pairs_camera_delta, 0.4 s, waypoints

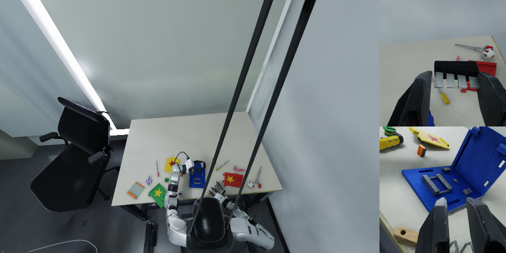R 137 408 974, -67 -42 61, 62 -77 14, 14. L 82 248 972, 97 -13 18, 21 82 -53, 36. Camera 1094, -2 -65 -76

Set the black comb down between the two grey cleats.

R: position x=+1 y=+3 z=+0 rotation rx=-0.4 ry=+0.4 rz=+0.0 grip=-1 | L: position x=+13 y=+31 z=+9 rotation rx=+18.3 ry=-8.5 rz=+19.7 grip=-15
